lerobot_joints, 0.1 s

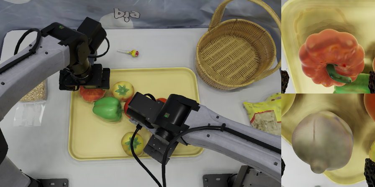R joints 57 90 61 -64 0 1, 134 -92 74, -4 -6 -100, 82 -57 0, 94. L joints -28 109 82 -65 0 -29, 302 140 71, -4 2 -100, 0 -100 -2, 94. Camera 55 -7 721, 32 -2 -95, -3 -100 1
{"right_j1.pos": 57.0, "right_j2.pos": 90.5, "right_j3.pos": 61.1, "right_j4.pos": -64.4, "right_j5.pos": 0.0, "right_j6.pos": 1.4, "right_grip.pos": 100, "left_j1.pos": -28.2, "left_j2.pos": 109.0, "left_j3.pos": 82.3, "left_j4.pos": -65.4, "left_j5.pos": -0.2, "left_j6.pos": -28.8, "left_grip.pos": 100}

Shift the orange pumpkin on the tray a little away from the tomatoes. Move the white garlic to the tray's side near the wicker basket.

{"right_j1.pos": 57.5, "right_j2.pos": 91.6, "right_j3.pos": 58.3, "right_j4.pos": -57.4, "right_j5.pos": 0.1, "right_j6.pos": 3.0, "right_grip.pos": 100, "left_j1.pos": -28.2, "left_j2.pos": 109.9, "left_j3.pos": 80.0, "left_j4.pos": -60.6, "left_j5.pos": -0.4, "left_j6.pos": -29.4, "left_grip.pos": 100}
